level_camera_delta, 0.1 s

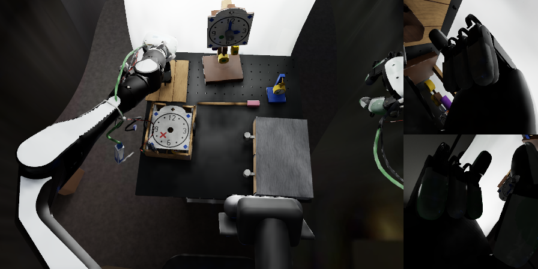R 386 552 323, -50 76 42, -24 34 -91, 28, tips 40 98 69, 43 48 77, 23 76 1, 39 72 -12, 53 71 -25. L -114 725 495, 37 93 0, 5 -2 100, 34, tips 33 -103 76, 36 -46 84, 15 -76 10, 30 -76 -4, 44 -76 -15. Camera 784, 0 93 36, 100 0 0

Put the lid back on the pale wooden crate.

R503500500500501500507t500500500i500500500l500500500 L502509499500500501506t500501500i500499500
